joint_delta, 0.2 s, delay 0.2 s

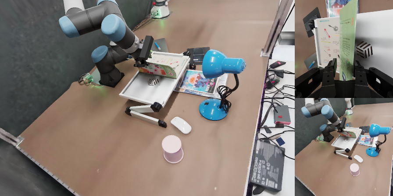R joints -223 -99 111 -78 -67 -48, 391 -48 276, 0 53 -85, 0 -85 -53, 30. Camera 796 -599 729, -45 52 -72, 86 47 -20

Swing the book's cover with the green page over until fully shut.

R579450520426450608500
